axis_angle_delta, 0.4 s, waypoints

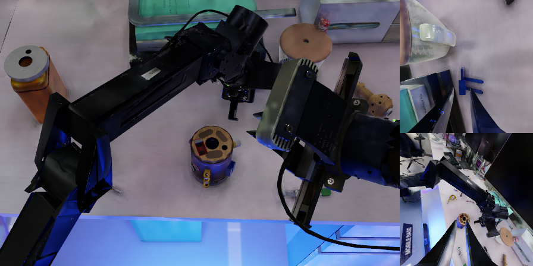R 212 -61 315, 48 74 -48, 88 -37 31, 17. L 476 -89 35, 41 -35 -84, -86 16 -48, 24. Camera 6 3 682, 48 1 -88, 0 -100 -1

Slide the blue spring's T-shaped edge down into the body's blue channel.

right position: 0.0 0.0 0.0; gripper: 1.6
left position: 0.7 -0.3 -1.3; rotation: 0.74 -0.67 -0.06 0.7; gripper: 2.5
